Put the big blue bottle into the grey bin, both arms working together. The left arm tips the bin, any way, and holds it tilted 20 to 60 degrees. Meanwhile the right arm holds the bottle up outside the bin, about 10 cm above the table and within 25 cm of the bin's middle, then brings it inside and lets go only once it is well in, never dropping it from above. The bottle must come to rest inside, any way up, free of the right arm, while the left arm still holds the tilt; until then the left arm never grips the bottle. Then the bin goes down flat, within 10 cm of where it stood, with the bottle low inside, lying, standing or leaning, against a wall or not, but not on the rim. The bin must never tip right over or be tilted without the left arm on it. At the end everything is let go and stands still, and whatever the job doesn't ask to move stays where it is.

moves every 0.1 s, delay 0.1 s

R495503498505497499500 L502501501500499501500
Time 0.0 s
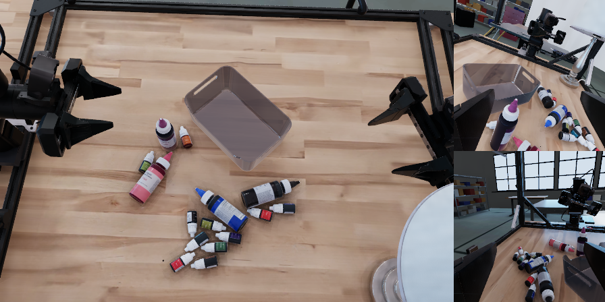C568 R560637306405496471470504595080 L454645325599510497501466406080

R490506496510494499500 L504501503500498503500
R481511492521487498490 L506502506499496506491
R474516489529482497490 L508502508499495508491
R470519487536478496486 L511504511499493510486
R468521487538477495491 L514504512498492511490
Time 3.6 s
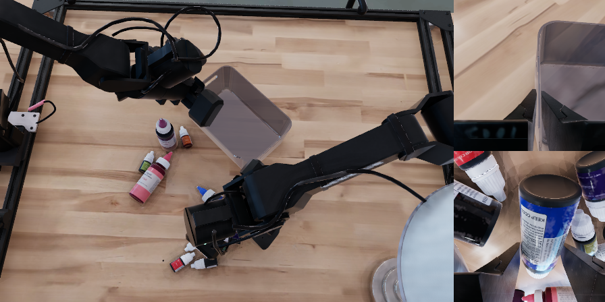C568 R497684294471592527436502423035 L488675353551577538568491427003

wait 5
R500490500 L501494499503500503498
R500479500 L503488497506500505498
R505465501501499501490 L505481495509500509498
R511459502502497500490 L507477494510500511498
R523458505504494501490 L509474492512500512498
R533459508506492502490 L509474490513500513498
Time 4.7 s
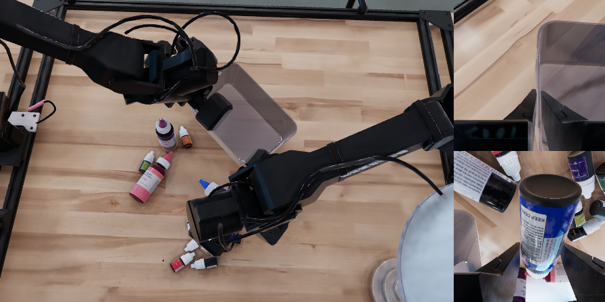C568 R500670295470591528438504421035 L491667351542577548567509427003

R530469508506494501490 L510475490512500513498
R521477506504496501490 L511478490512500512498
R510489502502497500490 L510483491510500510498
R503497501 L508486493507500507498
L504494497504500504498
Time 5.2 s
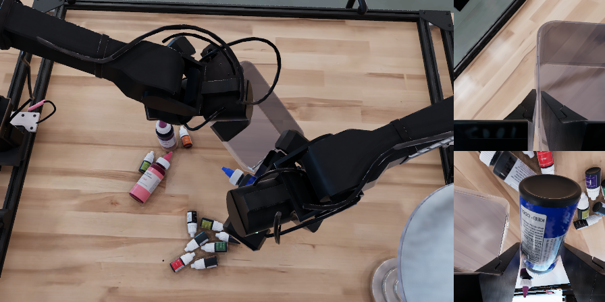C568 R511658296466589531446508416035 L496656346528572563562537431003

hold
hold
hold
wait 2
R506500506502499501490
R513500513503497501490
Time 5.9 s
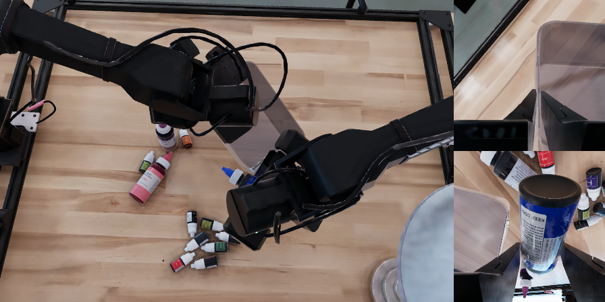C568 R511658297466589531446508416035 L497656345527571565562539432003

R523500524506493501490
R529499531508491501490
R520500538509490502490
R509500541509490502490
R495503541508491502490
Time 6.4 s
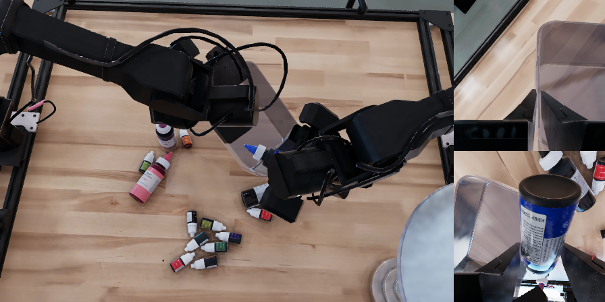C568 R521657310460584535458517411035 L497656345527571565562539432003

R487506539508492502490
R482518530505494501490
R488514514502497500490
R496506502
hold
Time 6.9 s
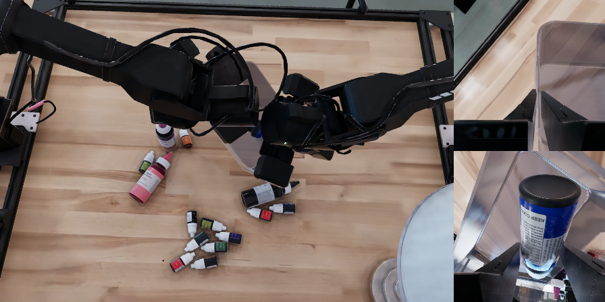C568 R517662324455581538467524409035 L497656345527571565562539432003

hold
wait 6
R497505502503498504490
R495510503507497508490
R492516504507497508490
R490519505505498506490
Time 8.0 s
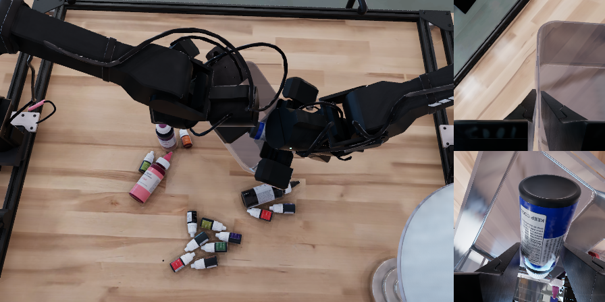C568 R516665325448575541468527409035 L497656345527571565562539432003

R491517506502499503490
R493515506
R494511506
R495511505
R497506503
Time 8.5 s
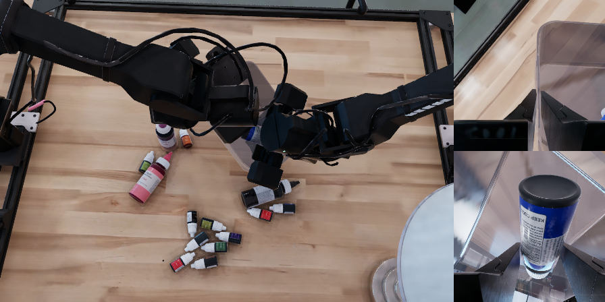C568 R512672328445572542468529410035 L497656345527571565562539432003

R499502500
hold
hold
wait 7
R500500500500500500515
R500500500500500500515
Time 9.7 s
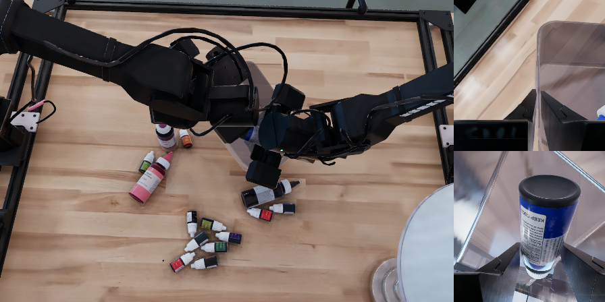C568 R512674329445572542468529410036 L497656345527571565562539432003

R500500500500500500512
hold
hold
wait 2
R505493496
R509485492
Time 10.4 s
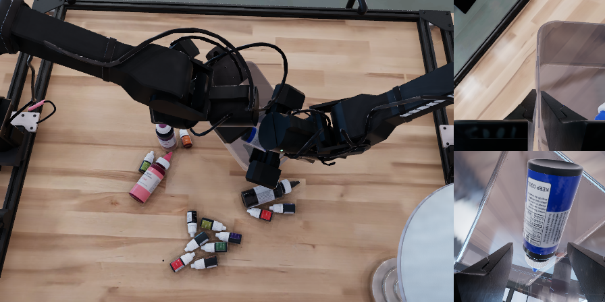C568 R512673328445572542468529410049 L497656345527571565562539432003

R517474486
R522466483
R529460486
R534458490
R529468497
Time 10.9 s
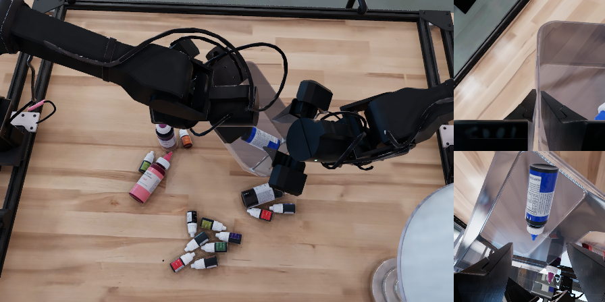C568 R522658321445572542468529410049 L497656345527571565562539432003

R521479502
R511490503
R504497501
hold
hold
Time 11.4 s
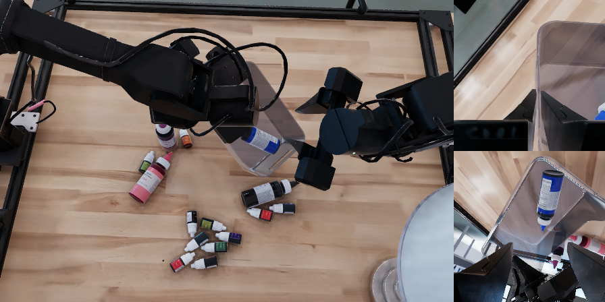C568 R529650321445572542468529410049 L497656345527571565562539432003

L496504502497500497498
L494509505494500495498
L491516509491500492498
L489519511490500489498
L488523511488500488498
L489525510488500487498
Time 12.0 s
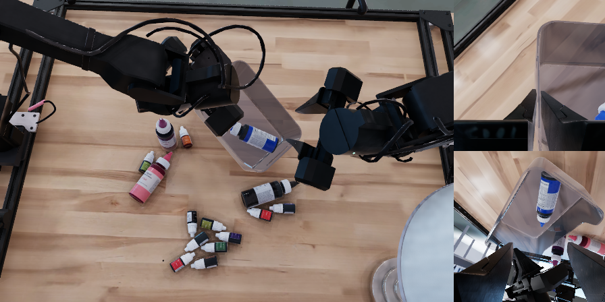C568 R529650321445572542468529410049 L493662349535575555566522428003

L490526509488500487498
L491525508488500488498
L494520505491500490498
L496516504493500492498
L498508502496500496498
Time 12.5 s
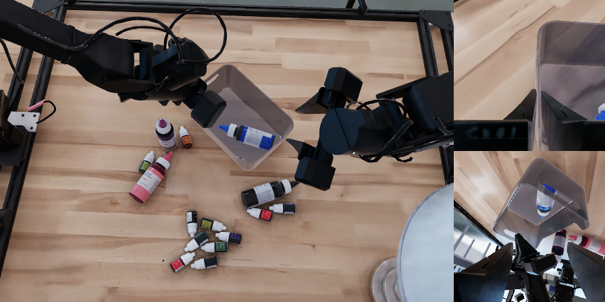C568 R529650321445572542468529410049 L489674353550577541568494427003

L499502500
hold
hold
L499500500500500500518
L499500500500500500518
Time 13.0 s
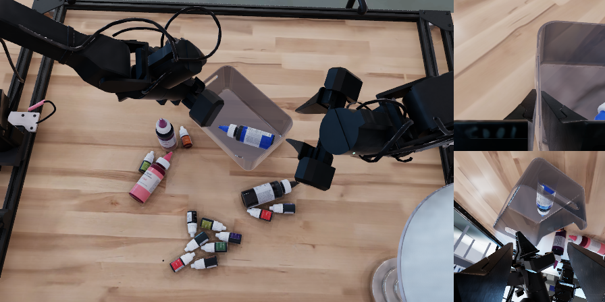C568 R529650321445572542468529410049 L489675353551577539568491427004

L499500500500500500514
hold
hold
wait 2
L495492496
L490485492
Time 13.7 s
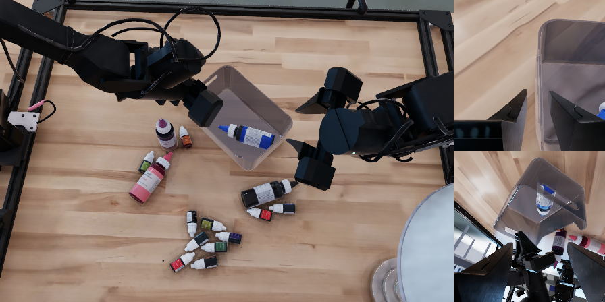C568 R529650321445572542468529410049 L488675353551577539568491427019

L482471484500500500510
L475463478500500500510
L477467481500500500509
L483476487
L492488494
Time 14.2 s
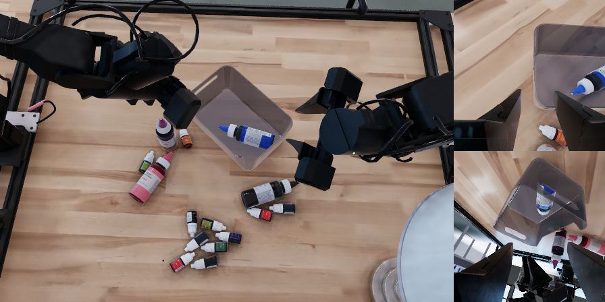C568 R529650321445572542468529410049 L479662346552577538568491427029

L498496498
hold
hold
hold
hold
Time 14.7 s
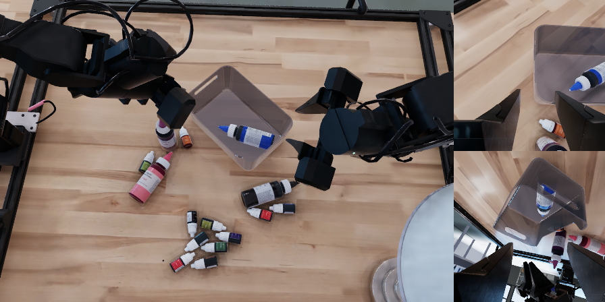C568 R529650321445572542468529410049 L477659344552576539568491427031

hold
hold
hold
hold
hold
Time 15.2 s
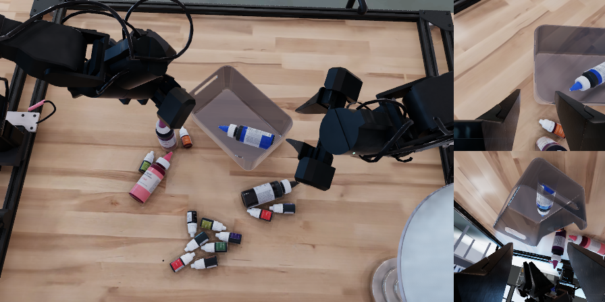C568 R529650321445572542468529410049 L477659344552576539568491427031

hold
hold
hold
hold
hold
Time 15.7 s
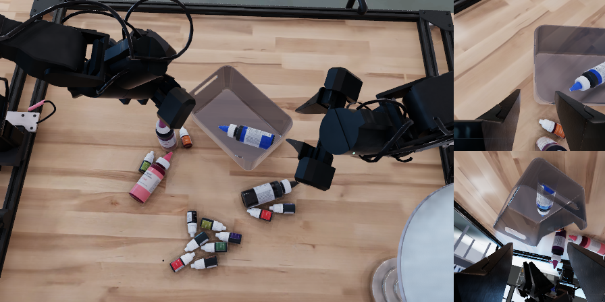C568 R529650321445572542468529410049 L477659344552576539568491427031

done
